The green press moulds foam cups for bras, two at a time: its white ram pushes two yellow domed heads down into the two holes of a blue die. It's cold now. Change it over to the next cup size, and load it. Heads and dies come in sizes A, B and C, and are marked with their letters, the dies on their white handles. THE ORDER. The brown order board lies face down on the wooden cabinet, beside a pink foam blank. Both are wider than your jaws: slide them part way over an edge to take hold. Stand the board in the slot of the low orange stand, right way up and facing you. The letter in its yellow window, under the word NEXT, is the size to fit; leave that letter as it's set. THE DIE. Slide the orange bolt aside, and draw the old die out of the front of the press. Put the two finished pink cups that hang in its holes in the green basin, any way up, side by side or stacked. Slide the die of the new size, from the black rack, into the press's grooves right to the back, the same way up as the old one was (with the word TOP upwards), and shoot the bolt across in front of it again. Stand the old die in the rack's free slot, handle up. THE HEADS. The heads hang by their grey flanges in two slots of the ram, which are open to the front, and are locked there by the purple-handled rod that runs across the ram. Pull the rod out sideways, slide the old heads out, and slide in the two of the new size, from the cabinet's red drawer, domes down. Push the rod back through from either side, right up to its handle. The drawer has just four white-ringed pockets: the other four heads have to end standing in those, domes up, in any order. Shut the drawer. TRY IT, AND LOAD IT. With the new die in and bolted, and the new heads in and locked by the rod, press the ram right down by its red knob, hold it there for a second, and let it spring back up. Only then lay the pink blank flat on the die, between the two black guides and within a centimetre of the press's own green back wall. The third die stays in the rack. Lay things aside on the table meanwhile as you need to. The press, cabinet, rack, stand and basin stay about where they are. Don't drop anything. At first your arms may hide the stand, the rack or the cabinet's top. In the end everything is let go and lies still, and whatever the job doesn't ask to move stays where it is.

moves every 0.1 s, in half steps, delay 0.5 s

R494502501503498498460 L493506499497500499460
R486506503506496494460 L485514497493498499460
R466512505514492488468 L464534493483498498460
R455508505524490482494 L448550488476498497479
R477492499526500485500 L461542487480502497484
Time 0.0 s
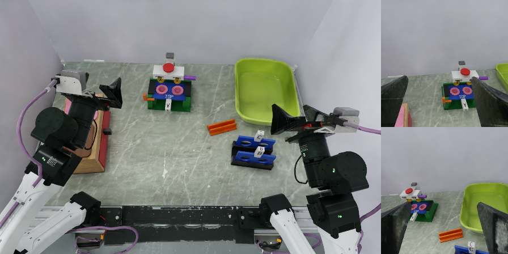C559 R571627343490477597597521515090 L448630366516479596598494483089

R493482504532508487500 L469544481476506495494
R495474507534510488500 L473552481474510494500
R480480504536502487500 L466558484471508493500
R460488502536492482500 L458560482469508494500
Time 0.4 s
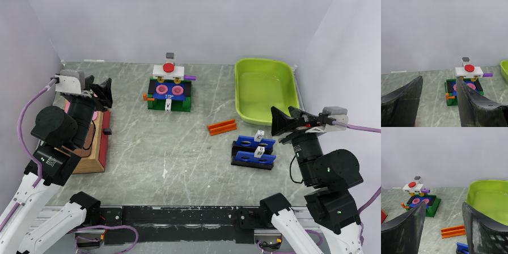C559 R565632345481479596596517523048 L444634367512484598599494487041

R457486501539490483500 L467558477468512492500
R459484500537490484500 L471554477471514493500
R447484500539486483500 L473552476472514490500
R437484498538480481500 L475550480473516492500
